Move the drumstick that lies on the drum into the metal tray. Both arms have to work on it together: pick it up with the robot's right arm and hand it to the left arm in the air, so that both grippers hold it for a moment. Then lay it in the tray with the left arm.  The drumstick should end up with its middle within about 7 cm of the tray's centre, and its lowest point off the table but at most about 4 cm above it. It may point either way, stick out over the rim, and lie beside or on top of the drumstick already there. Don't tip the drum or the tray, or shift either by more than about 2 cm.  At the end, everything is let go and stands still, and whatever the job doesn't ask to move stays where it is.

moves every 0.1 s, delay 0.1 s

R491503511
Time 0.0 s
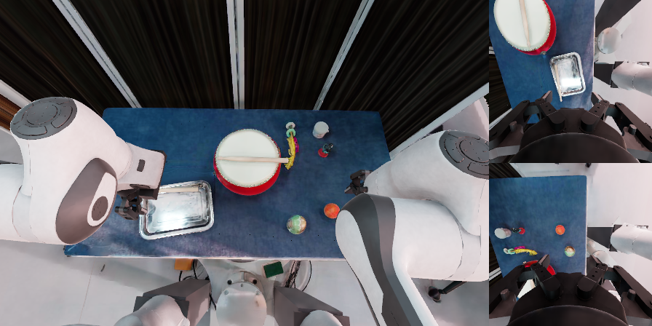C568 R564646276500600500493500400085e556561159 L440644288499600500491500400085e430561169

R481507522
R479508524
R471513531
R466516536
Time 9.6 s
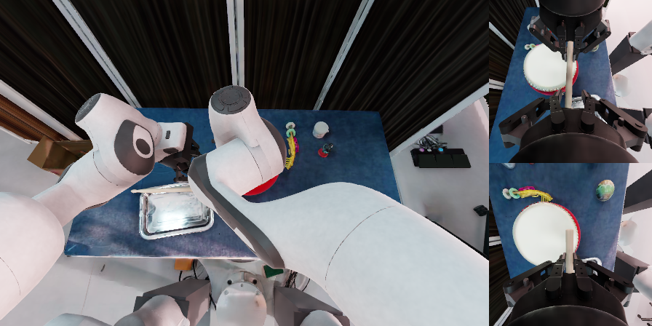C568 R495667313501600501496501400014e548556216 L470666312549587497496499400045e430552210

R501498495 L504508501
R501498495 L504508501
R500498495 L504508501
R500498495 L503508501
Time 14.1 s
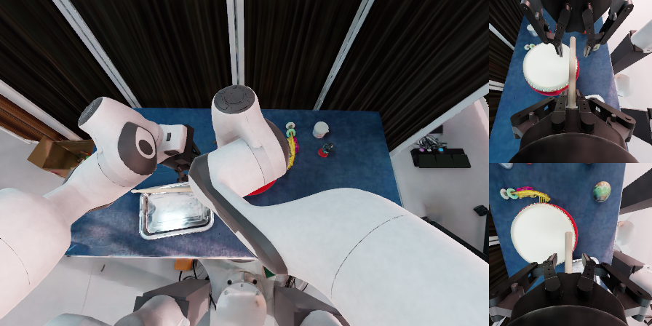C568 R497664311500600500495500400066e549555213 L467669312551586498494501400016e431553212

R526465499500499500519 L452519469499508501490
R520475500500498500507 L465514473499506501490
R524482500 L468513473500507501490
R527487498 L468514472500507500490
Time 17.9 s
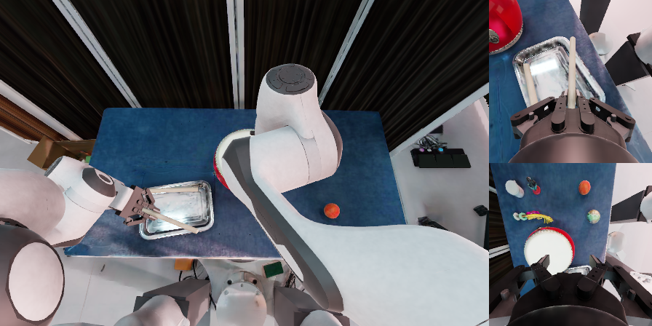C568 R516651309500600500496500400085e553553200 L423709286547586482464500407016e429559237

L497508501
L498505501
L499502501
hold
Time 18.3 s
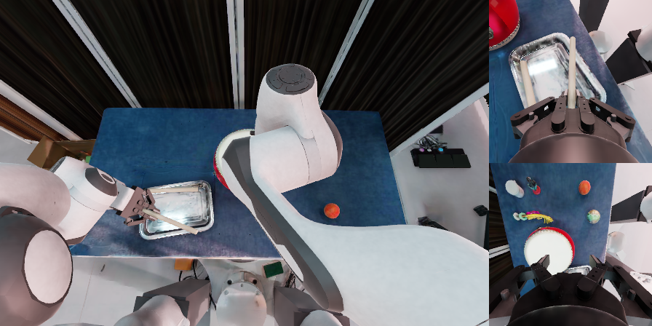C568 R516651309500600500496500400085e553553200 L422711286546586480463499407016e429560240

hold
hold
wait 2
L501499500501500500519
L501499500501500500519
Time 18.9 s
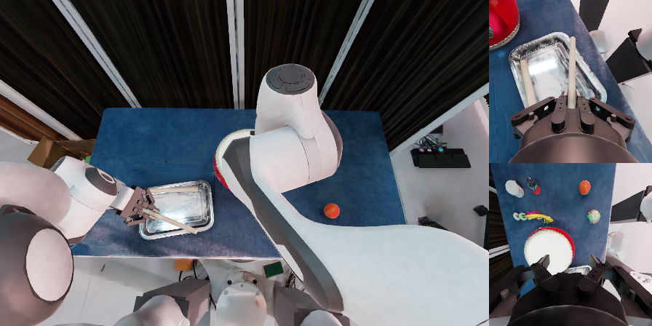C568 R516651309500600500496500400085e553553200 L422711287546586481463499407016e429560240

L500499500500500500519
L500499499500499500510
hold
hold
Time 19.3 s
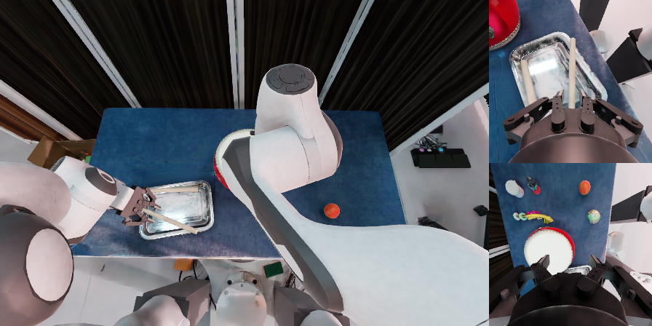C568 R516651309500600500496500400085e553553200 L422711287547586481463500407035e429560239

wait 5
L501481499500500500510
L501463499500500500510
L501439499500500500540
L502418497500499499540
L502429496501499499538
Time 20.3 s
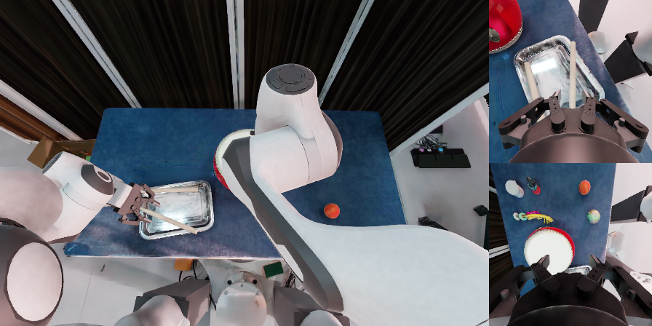C568 R516651309500600500496500400085e553553200 L422703288546587480462499407060e428557232

L501449494501499499525
L501474489500499500512
L501492485
L500500484496500501500
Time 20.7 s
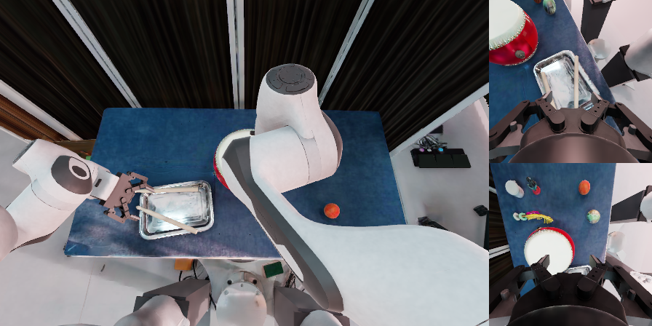C568 R516651309500600500496500400085e553553200 L423690290548586485464504407085e425554219

L499501486496500501500
L498500488496500501500
L497499489497500502500
L497499490497500502500
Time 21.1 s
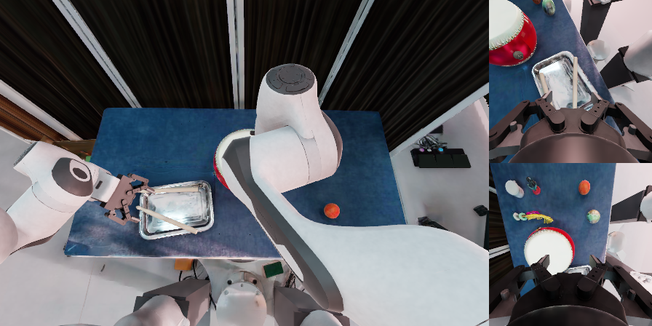C568 R516651309500600500496500400085e553553200 L423690289548586484464503407085e425554218

L497499490497500502500
L497499490497500502500
L497499490497500502500
L497499490497500502500
L498498491
L500497494
L502496496
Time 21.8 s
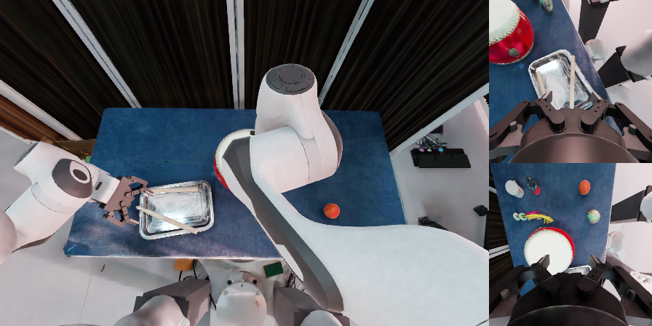C568 R516651309500600500496500400085e553553200 L422691287546587482464500407085e425554218

L503495498
L504495498
L504495498
L504495498
L504495498
L504495498
L504495499
L503496499
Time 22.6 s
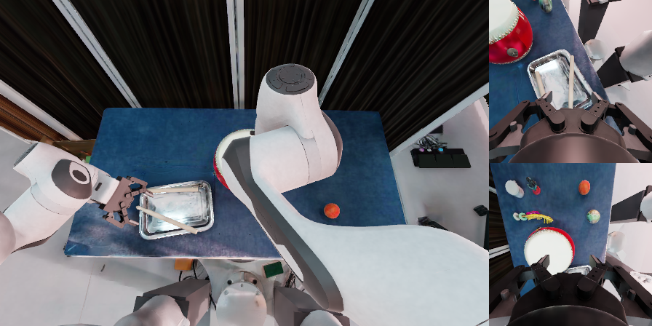C568 R516651309500600500496500400085e553553200 L422690287546587482464500407085e425554217

L502498500
hold
hold
hold
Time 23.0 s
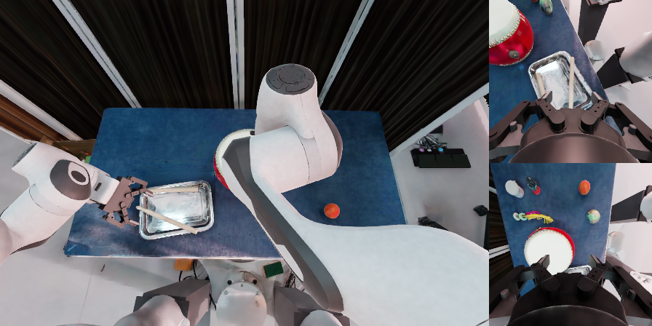C568 R516651309500600500496500400085e553553200 L422690286547587482464500407085e425553216

hold
hold
hold
hold
hold
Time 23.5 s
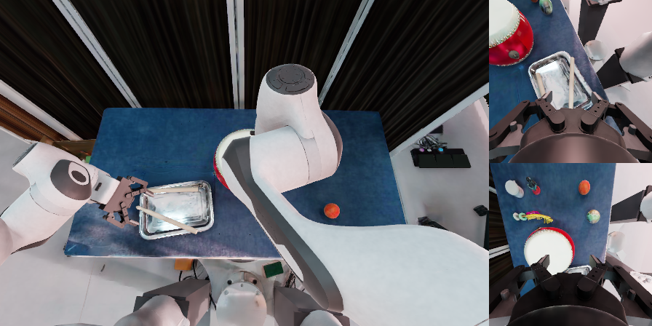C568 R516652308500600500496500400085e553553200 L423690286547587482464500407085e425553216

hold
hold
hold
hold
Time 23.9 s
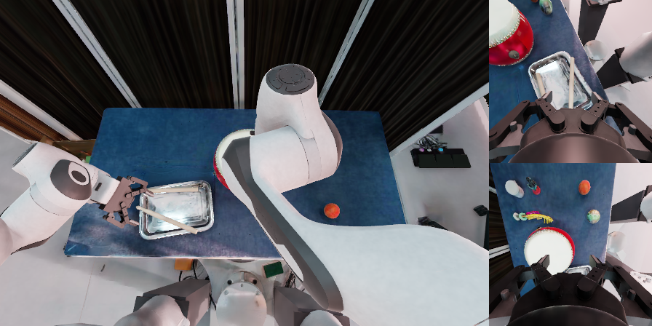C568 R516652309500600500496500400085e553553200 L423690286547587482464500407085e425553216

hold
hold
hold
hold
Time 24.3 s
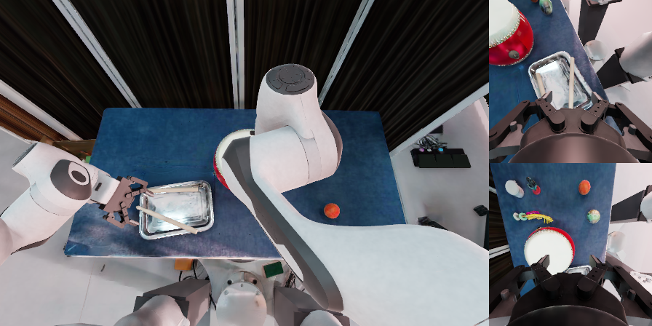C568 R516652309500600500496500400085e553553200 L423690286547587482464500407085e425553216

done
